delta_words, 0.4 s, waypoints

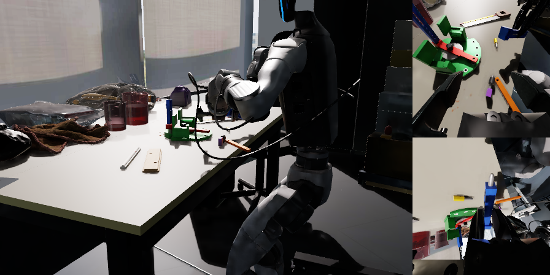R 116 252 1239, -34 80 -50, 53 -28 -80, 12. L 31 240 1109, -2 59 81, 100 -1 3, 81. Camera 312, 0 26 97, 100 0 0

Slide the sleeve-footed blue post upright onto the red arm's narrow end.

R left 19 up 15 near 11 tipnear 22 cw 17 tipleft 1 close 12 L right 0 tipaway 0 open 1
